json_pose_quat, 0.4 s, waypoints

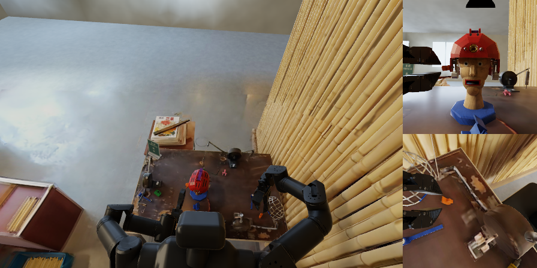R 352 -381 64, -30 -15 -94, 52 80 -30, 29. L 413 110 122, 99 -14 0, 0 -3 -100, 16. Camera -99 -3 1261, 66 1 -75, 5 -100 2
{"right": {"position": [0.352, -0.381, 0.064], "rotation": [0.121, -0.291, -0.942, 0.119], "gripper": 0.029}, "left": {"position": [0.413, 0.110, 0.122], "rotation": [0.457, -0.472, 0.526, -0.540], "gripper": 0.016}}

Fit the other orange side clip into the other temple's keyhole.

{"right": {"gripper": 0.030}, "left": {"position": [0.400, 0.112, 0.122]}}
